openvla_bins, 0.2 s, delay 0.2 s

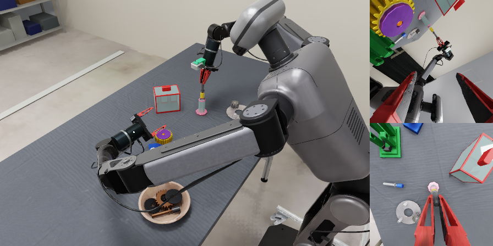R 87 -203 1399, -26 88 41, -66 -47 58, 11. L -112 -18 1145, 67 -48 56, -57 -82 -2, 75. Camera 906, 0 -78 -63

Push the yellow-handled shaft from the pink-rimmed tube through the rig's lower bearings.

128 128 128 128 128 128 0 140 130 132 102 140 113 215
